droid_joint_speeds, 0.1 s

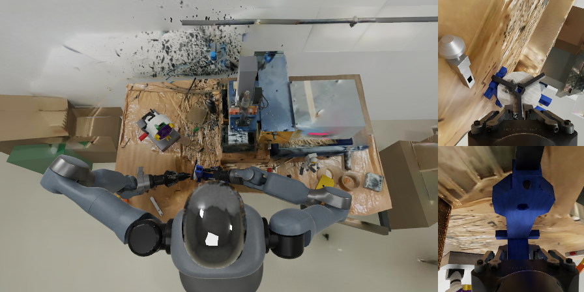R joints -32 43 -45 110 -148 12 13, 311 89 29, 20 85 -49, -97 23 0, 34. L joints 142 32 -37 -100 -151 26 57, 292 150 76, 21 -94 -27, 46 -15 87, 16. Camera -16 -15 1283, 36 1 -93, -1 -100 -1

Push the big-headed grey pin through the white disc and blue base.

[0.00, 0.00, 0.00, 0.00, 0.00, 0.00, 0.00, 0.82, -0.05, -0.01, 0.04, 0.05, 0.11, 0.09, 0.01, 0.84]
